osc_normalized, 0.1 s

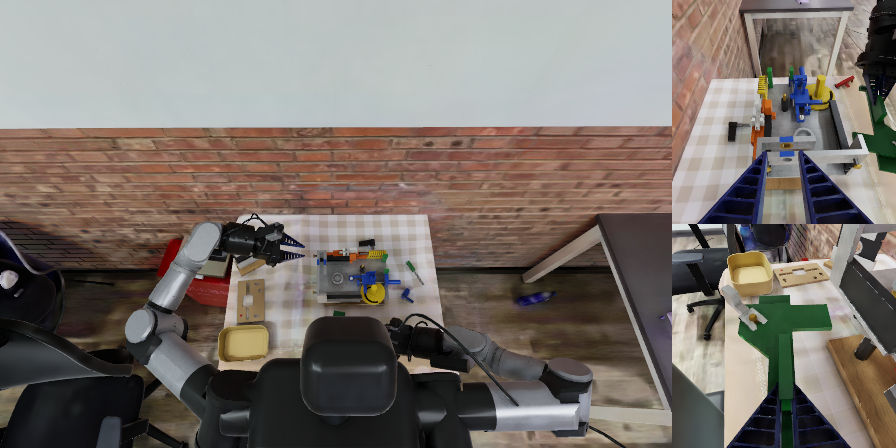R 195 -106 170, 19 86 -47, 98 -20 4, 10. L 413 96 337, 1 -90 -44, -100 -1 0, 28. Camera 25 -4 1296, 45 0 -89, -1 -100 0

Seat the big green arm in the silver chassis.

[0.008, -0.022, 0.032, -0.003, -0.004, 0.003, 1.00, 0.000, 0.000, 0.000, 0.000, 0.000, 0.000, 0.46]
